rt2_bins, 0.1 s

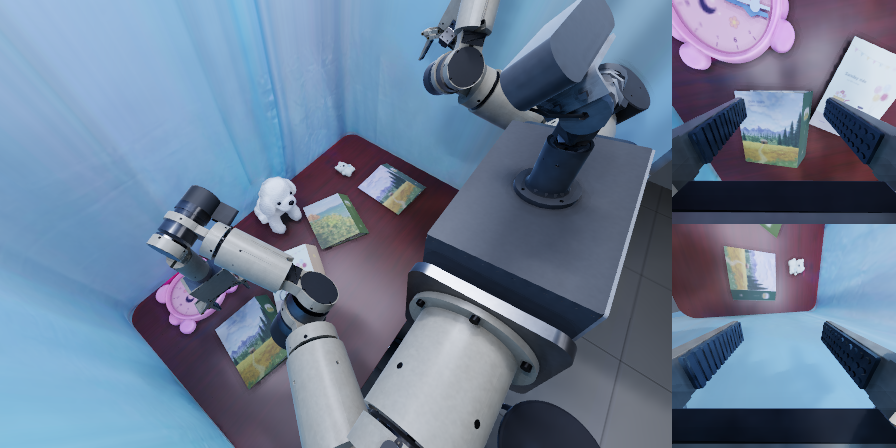R 375 -429 408, 29 -1 -96, 96 -2 29, 76. L 436 327 115, 5 -9 -100, -17 -98 8, 76. Camera 76 353 821, 35 -43 -83, -77 -64 0

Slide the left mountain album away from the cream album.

0 128 128 128 128 128 128 0 131 124 126 128 128 128 0
